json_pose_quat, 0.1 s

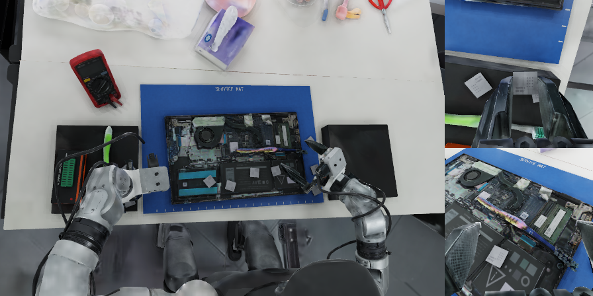R 294 -138 91, 65 61 -45, 65 -75 -8, 86. L 218 235 75, 2 -25 -97, -99 -15 2, 21. Camera 150 200 858, 20 -20 -96, -3 -98 19
{"right": {"position": [0.294, -0.138, 0.091], "rotation": [0.216, -0.805, -0.278, -0.477], "gripper": 0.086}, "left": {"position": [0.218, 0.235, 0.075], "rotation": [0.089, 0.753, -0.645, 0.091], "gripper": 0.021}}

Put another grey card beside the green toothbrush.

{"left": {"position": [0.228, 0.252, 0.076], "rotation": [0.085, 0.757, -0.641, 0.096], "gripper": 0.000}}
